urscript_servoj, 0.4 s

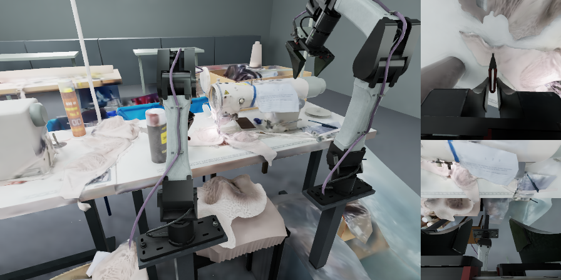R joints -10 85 110 -86 -5 -9, 278 -289 313, 48 0 -88, 0 -100 0, 87. L joints -17 125 105 -53 -15 -44, 453 129 69, 34 16 -93, 49 -87 2, 17. Camera -394 322 480, 83 -31 -46, -35 -94 0
servoj([-0.1809, 1.4861, 1.9203, -1.5061, -0.0923, -0.1574]) # right
rq_move(0) # right
servoj([-0.3002, 2.1895, 1.8403, -0.9335, -0.2596, -0.7746]) # left
rq_move(206) # left

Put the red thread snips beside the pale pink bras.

servoj([-0.1880, 2.3745, 2.1246, -1.0145, -0.1340, -0.3961]) # left
rq_move(254) # left
